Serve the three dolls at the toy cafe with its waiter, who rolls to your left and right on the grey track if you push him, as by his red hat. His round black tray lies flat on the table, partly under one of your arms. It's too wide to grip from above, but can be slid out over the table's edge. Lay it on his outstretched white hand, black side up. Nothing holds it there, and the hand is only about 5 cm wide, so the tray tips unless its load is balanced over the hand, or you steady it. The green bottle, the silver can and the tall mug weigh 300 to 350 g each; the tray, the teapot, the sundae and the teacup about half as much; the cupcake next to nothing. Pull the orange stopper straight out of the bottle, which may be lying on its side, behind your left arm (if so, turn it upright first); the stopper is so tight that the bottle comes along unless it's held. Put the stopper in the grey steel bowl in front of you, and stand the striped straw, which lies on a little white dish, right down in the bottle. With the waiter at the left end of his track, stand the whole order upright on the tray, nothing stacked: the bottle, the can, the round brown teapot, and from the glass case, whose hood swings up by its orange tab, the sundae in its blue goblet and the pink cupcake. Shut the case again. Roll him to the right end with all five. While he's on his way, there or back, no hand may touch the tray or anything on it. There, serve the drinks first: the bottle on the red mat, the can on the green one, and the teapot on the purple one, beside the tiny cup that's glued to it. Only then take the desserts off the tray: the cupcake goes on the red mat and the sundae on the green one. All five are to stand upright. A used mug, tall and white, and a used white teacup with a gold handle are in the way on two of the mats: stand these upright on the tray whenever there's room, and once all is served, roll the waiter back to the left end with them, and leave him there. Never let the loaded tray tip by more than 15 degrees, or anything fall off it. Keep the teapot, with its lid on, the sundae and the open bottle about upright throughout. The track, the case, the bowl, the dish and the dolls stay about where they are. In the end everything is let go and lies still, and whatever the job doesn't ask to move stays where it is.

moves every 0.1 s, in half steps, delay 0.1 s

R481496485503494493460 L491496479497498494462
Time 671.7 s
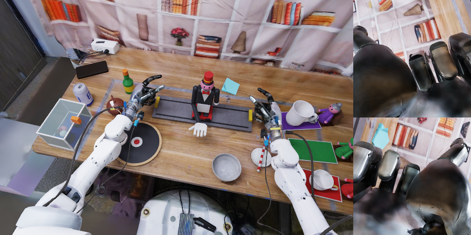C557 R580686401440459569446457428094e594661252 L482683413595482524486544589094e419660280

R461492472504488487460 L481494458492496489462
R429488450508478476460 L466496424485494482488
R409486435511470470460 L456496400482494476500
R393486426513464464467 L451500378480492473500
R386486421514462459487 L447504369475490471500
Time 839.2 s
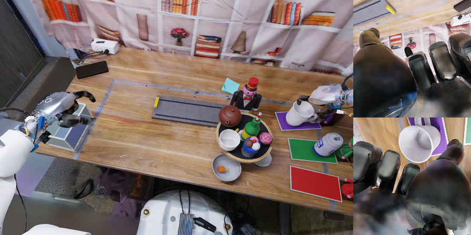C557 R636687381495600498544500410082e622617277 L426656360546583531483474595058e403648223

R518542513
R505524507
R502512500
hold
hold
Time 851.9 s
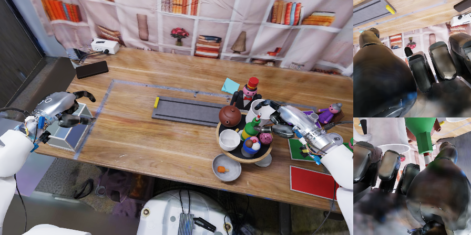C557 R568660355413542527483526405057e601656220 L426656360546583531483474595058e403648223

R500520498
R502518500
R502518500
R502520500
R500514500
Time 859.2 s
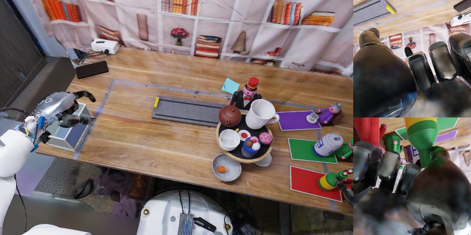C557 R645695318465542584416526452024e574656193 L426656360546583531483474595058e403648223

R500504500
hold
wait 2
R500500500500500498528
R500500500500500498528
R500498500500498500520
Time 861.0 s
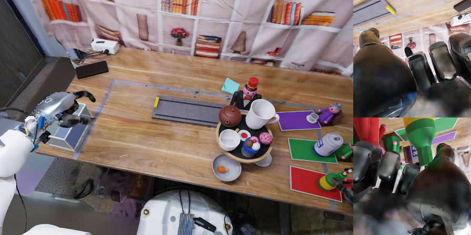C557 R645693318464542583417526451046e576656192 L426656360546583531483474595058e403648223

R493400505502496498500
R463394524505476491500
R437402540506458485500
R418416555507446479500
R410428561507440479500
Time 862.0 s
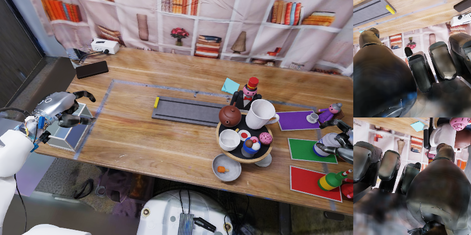C557 R611655338428553544480545413046e608644207 L426656360546583531483474595058e403648223

R386470574496448460500
R382486575495452452500
R380496575494456448500
R378510574491464443500
R380520571490468439500e527432635
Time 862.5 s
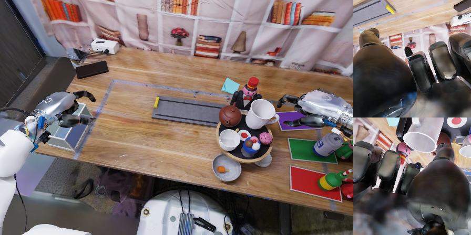C557 R584653357443581512533536413046e625630236 L426656360546583531483474595058e403648223

R377524568490470439500
R376524572490470437500
R381534565494472446500
R392544557497474458500
R432550529499486480500
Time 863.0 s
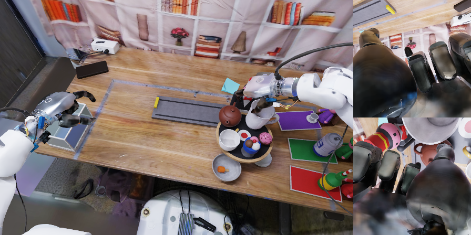C557 R560663372489599497561504421046e622626268 L426656360546583531483474595058e403648223

R473554508499496496500
R494536499
R497518494
R498502498
hold
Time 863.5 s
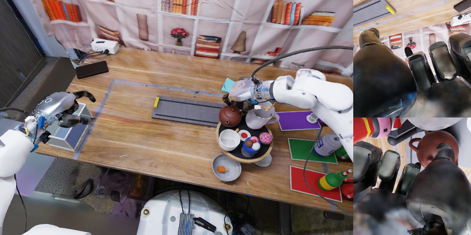C557 R555671374494600496564500423046e618629275 L426656360546583531483474595058e403648223

hold
R498500500498498500540
R498500500498498500540
R498500500500500500526
R498500498500500500510
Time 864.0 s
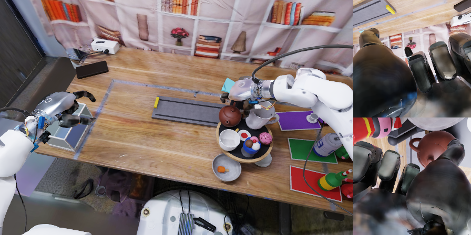C557 R555671375494600495565500424086e618628275 L426656360546583531483474595058e403648223

R498500498500500500505
hold
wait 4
R500518502
R502534502
R502542498
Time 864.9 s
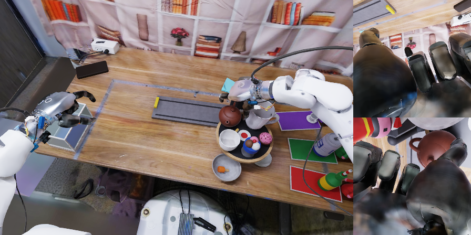C557 R555672375494600496564501423092e617629275 L426656360546583531483474595058e403648223

R499530496
R499524496
R500524500
R502526498
R499524496
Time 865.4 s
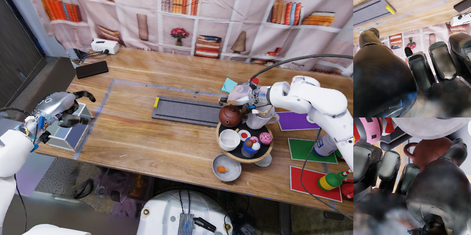C557 R555678375494600496564501423092e617631274 L426656360546583531483474595058e403648223

R500522498
R500522498
R500520498
R499516496
R499510496
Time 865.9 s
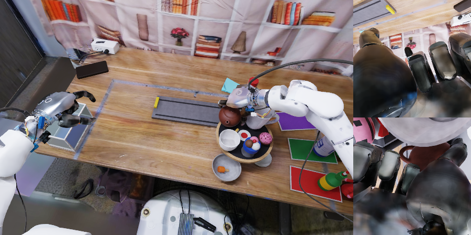C557 R555682375494600496564501423092e616632273 L426656360546583531483474595058e403648223

R500506498
R500506498
R500506498
hold
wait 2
R500502500498500500460
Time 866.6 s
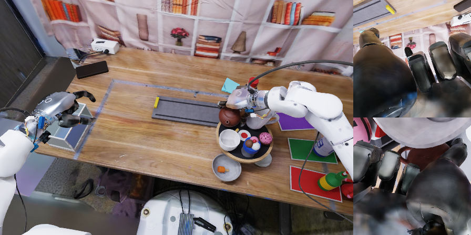C557 R555683375494600496564500424092e616632273 L426656360546583531483474595058e403648223

R500500500498500500460
R502500500500500500460
R500500500500500500460
R500500500500500500460
hold
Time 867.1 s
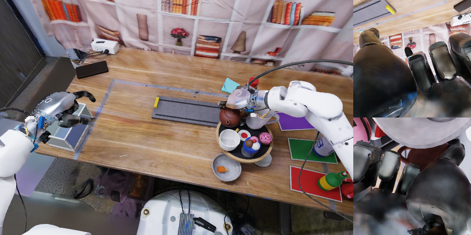C557 R555683375494600495565500424085e616632274 L426656360546583531483474595058e403648223

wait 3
R500476500
R500452500
R499408504
R502376510
R506358515506500499490
R511354517506502499490
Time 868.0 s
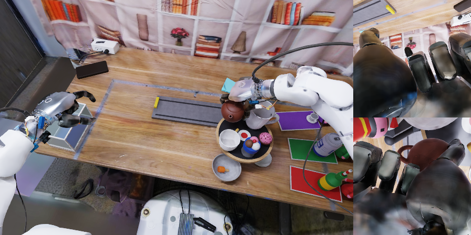C557 R555668373494600492565498424085e618627276 L426656360546583531483474595058e403648223

R538364522506508501490
R565376526506512501490
R604422532506520499490e534434485
R625460535506522499490e536444472
R634506532502524498490
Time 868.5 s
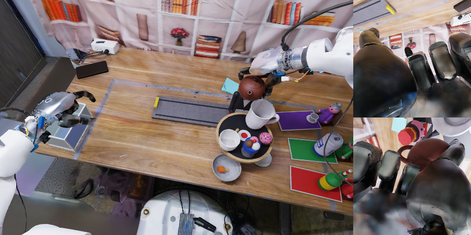C557 R566643377493600495560500420085e622615280 L426656360546583531483474595058e403648223

R628528529500524500490
R617548524500522502490
R615558525500522502490
R607572522500520502490
R600580521500518502490
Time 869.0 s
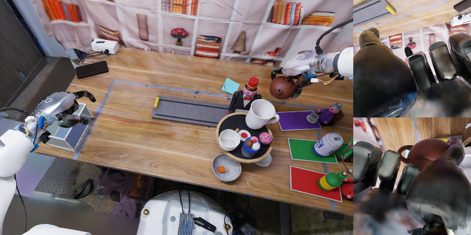C557 R599654385494600497541500409085e626613273 L426656360546583531483474595058e403648223

R592588518498516502490
R586594517498516502490
R577598516500516502490
R577600514500516502490
R577600516498516502490
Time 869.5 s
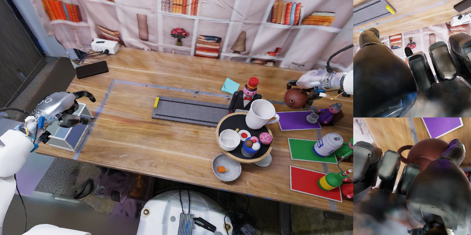C557 R622677389494600498528500404085e624617274 L426656360546583531483474595058e403648223

R577598516498514502490
R561596517501512504490
R547596515503510504490
R522582509500506502490
R505564505
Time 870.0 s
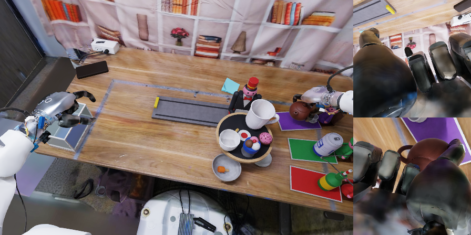C557 R638703392494600498519499402085e618620283 L426656360546583531483474595058e403648223

R497526509
R499504508
R502490510
R501490508
R501492506
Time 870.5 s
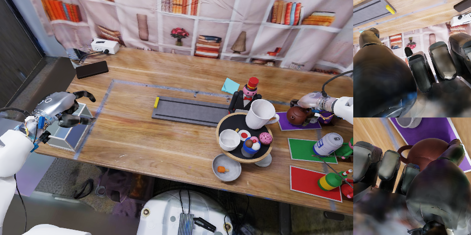C557 R638709392493600497518499402085e614620287 L426656360546583531483474595058e403648223

R499492506
R499494506
R501496504
hold
hold
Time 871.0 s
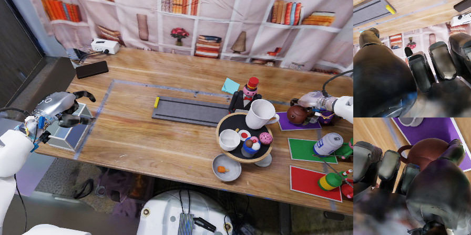C557 R638708393493600498518500402085e614620287 L426656360546583531483474595058e403648223

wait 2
R496506501
R494512501
R494516501
R498520498
R502518498
R502516500
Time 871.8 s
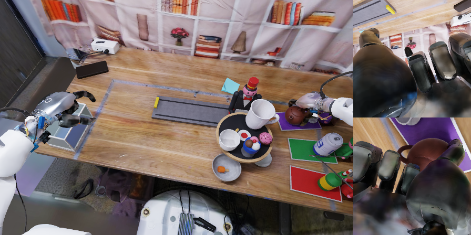C557 R637711393493600498518500402085e613621288 L426656360546583531483474595058e403648223

R502512500
R500506500
hold
hold
hold
R502500500500502500514
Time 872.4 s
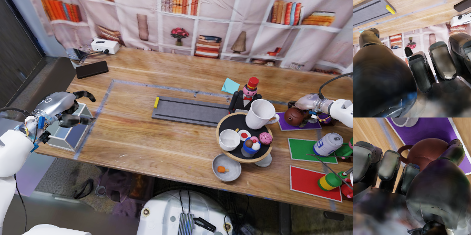C557 R637713393493600498518500402085e612621290 L426656360546583531483474595058e403648223

R502500500500500500513
R498500500502500502513
hold
R501506496
hold
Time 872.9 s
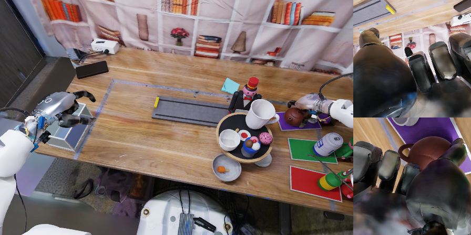C557 R637713393492600499518501402092e612621289 L426656360546583531483474595058e403648223

hold
hold
hold
R498478500
R498458500
R498424500
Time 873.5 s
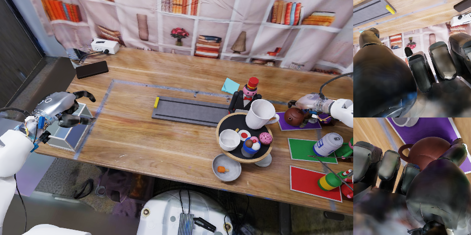C557 R637711393492600499517500402092e614621287 L426656360546583531483474595058e403648223

R495406497
R477396483505502503500
R459396468507506509500
R441408448508506511500
R432420438508508511500
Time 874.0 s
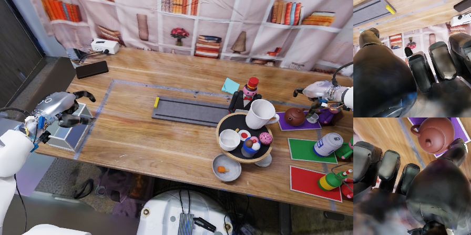C557 R631687389486599502513504401092e624620270 L426656360546583531483474595058e403648223

R425424433508508511500
R422426429508508511500
R418430428508510513500
R416438426508510513500e509466403
R409454421506510513500e494518408
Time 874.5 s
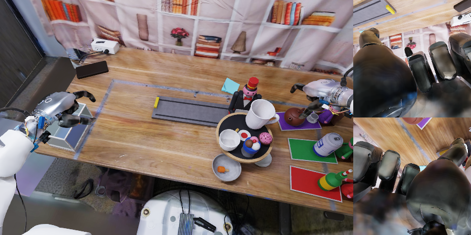C557 R612666374473596513502514401092e631613244 L426656360546583531483474595058e403648223

R400458416509512519500
R393468411512514522500
R393482413512514522500e459590405
R394502415510514523500e449582409
R388510416512514524500
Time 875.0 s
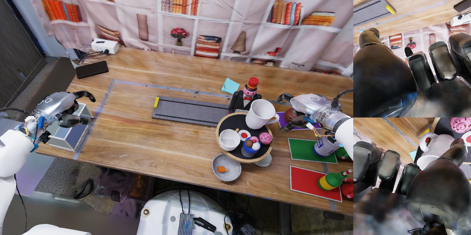C557 R590659357463590523490521403092e627625224 L426656360546583531483474595058e403648223

R396518419510512523500
R399524423507510521500
R433534448504506514500
R456544466500502510500
R486532486
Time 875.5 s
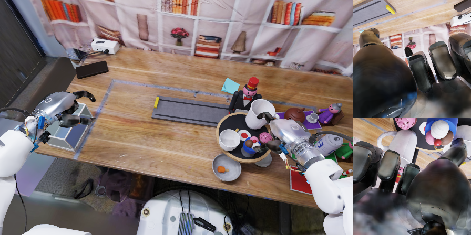C557 R568663340452580536476528407092e615636205 L426656360546583531483474595058e403648223

R495516493
R502504500
R504502501
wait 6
R500520500500500500495
R500534500500500500495
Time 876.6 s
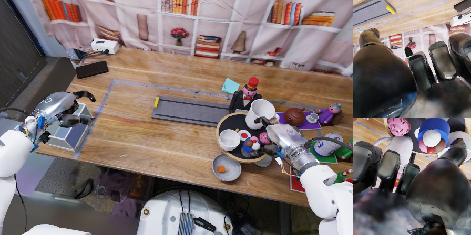C557 R567666339451579536475527407092e613637203 L426656360546583531483474595058e403648223

R497544494
R497528494
R497522496
R498520498
R498522498
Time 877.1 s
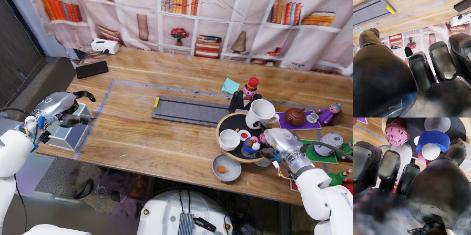C557 R567673339451579536474527407089e612637202 L426656360546583531483474595058e403648223

R498520498
R498518498
R498516498
R495516497
R495512497498498498500
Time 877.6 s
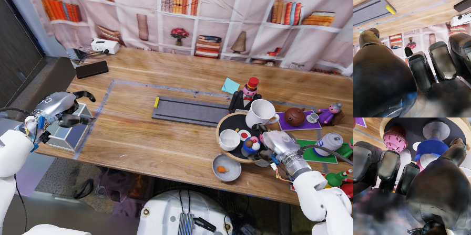C557 R567677339451579536474527407089e612637202 L426656360546583531483474595058e403648223

R495508497
hold
hold
hold
R500500500500500500460
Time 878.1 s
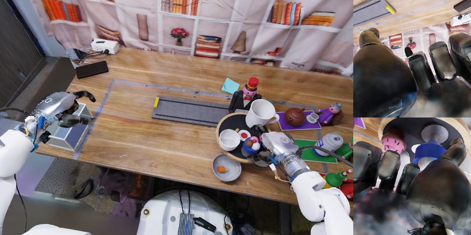C557 R567678339452580535475526407089e612637202 L426656360546583531483474595058e403648223

R500500500500500500460
R500500500500500500460
R500500500500500500460
R500500500500500500460
R500500500500500500460
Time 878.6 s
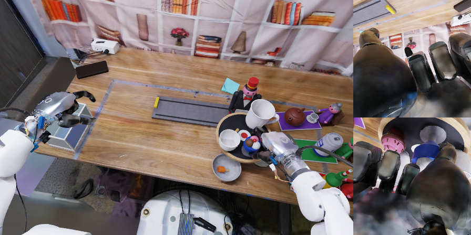C557 R567678339451580535475526407056e612637202 L426656360546583531483474595058e403648223

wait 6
R500478500
R500456500
R513422506502504500490
R526400512504508499490
R565412524506520499490
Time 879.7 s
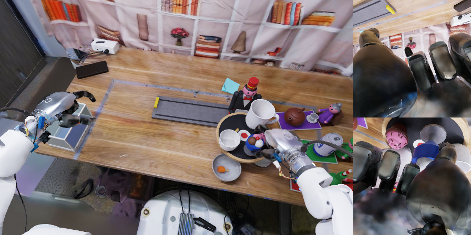C557 R568671338452581534473523406056e613637203 L426656360546583531483474595058e403648223

R594432532506528499490
R614460533504534499490
R618472532504536499490
R618502530502536500490
R612524531502534500490
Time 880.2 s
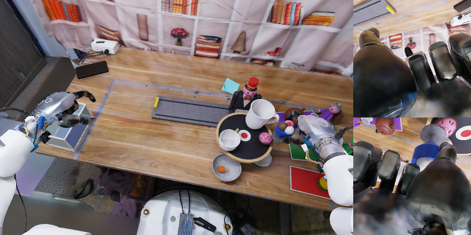C557 R592661345463580546451525417056e614639207 L426656360546583531483474595058e403648223

R601552527502530500490
R593566524502528500490
R584582521500526502490
R580586522498526502490
R578590520500524500490
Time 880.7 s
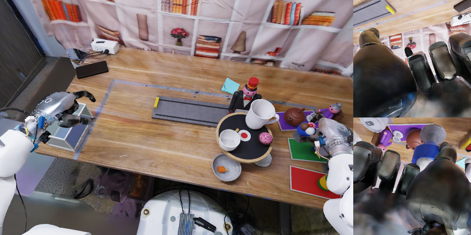C557 R617675351476580555431526432056e611644211 L426656360546583531483474595058e403648223

R576588522500524500490
R559594515500518502490
R543592514502514500490
R517578507500506500490
R503564504
